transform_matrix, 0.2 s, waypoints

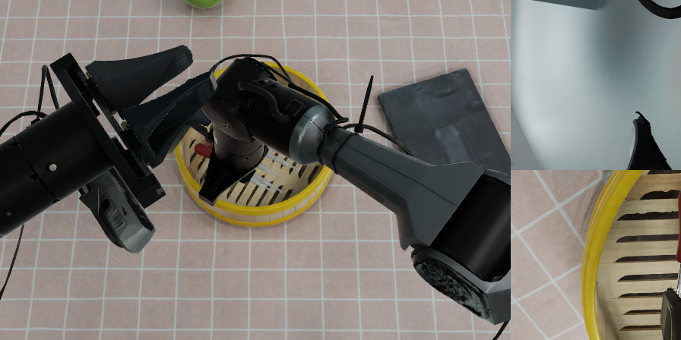R 283 38 69, 3 5 -100, 84 -55 -1, 5. L 229 63 418, 54 -84 3, 83 53 -18, 28. Camera -14 6 865, 35 1 -94, -3 -100 -2
right matrix: 0.548 0.836 0.026 0.283 0.834 -0.548 0.055 0.038 0.060 -0.009 -0.998 0.069; gripper: 0.005
left matrix: -0.139 0.829 0.542 0.229 -0.124 0.528 -0.840 0.063 -0.983 -0.184 0.030 0.418; gripper: 0.028

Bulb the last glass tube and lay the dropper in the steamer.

right matrix: 0.556 0.831 0.010 0.289 0.831 -0.556 0.029 0.041 0.030 -0.008 -1.000 0.048; gripper: 0.000
left matrix: -0.136 0.831 0.539 0.228 -0.123 0.526 -0.842 0.063 -0.983 -0.181 0.031 0.419; gripper: 0.029
